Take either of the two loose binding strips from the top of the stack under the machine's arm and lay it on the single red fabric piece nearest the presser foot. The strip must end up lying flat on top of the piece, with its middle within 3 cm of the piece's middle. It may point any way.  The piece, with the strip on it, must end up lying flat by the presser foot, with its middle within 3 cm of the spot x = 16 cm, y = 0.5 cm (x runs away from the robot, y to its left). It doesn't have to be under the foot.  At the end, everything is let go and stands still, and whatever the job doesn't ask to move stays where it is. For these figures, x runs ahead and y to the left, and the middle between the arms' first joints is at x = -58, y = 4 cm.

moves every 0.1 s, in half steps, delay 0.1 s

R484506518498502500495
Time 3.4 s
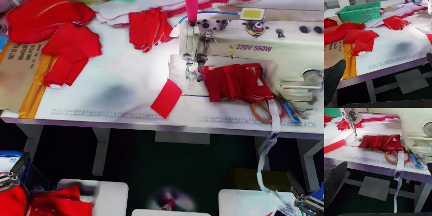C559 R581653303479529594598502521101e584659149 L414648315529526592595502470101e398660160

R469510538496504499495
R440512568492506499487e555514568
R424516588490506499489e567520598
R411524594490504497482
R414526598490506497487
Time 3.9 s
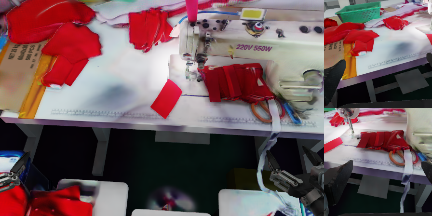C559 R570658317486536592599502515087e591662162 L414648315529526592595502470101e398660160

R418528603490506499482e576494654
R426534602489506495488
R434540603489506495483
R435542605488506498488e500500657
R445546608488508498482e482500647
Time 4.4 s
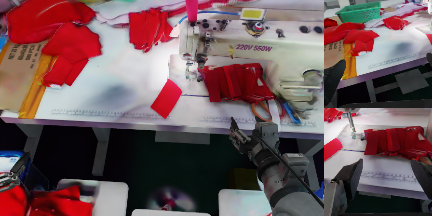C559 R551668344493546588600502507060e599665202 L414648315529526592595502470101e398660160

R452548611490508497487
R465552605490508497491
R476556598489510495500e460490602
R492548580494506497500e487476576
R496540563
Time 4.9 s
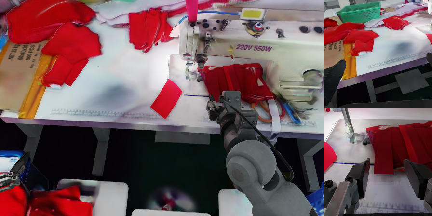C559 R542679368500553585600501500047e592665228 L414648315529526592595502470101e398660160

R501530540
R499518524e513474527
R498506512e518476518
R507500505
hold
